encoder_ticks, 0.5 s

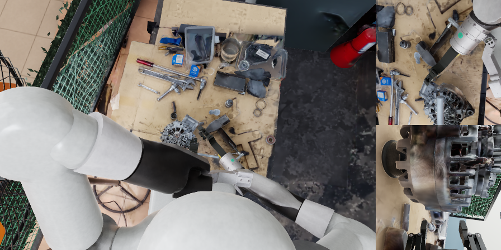R joints 20 43 -80 -98 -48 19 -15, 359 13 91, 66 70 -26, 20 18 96, 47. L joints -141 4 120 -134 -138 44 37, 259 41 287, 42 3 -91, -91 2 -42, 8. Camera 159 43 1103, 21 3 -98, 14 -99 0
2280,2534,1143,936,1497,2259,1876,47,447,2091,3419,519,475,2549,2465,8

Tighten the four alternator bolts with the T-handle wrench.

2286,2525,1138,936,1488,2272,1892,48,450,2092,3418,520,475,2551,2469,0
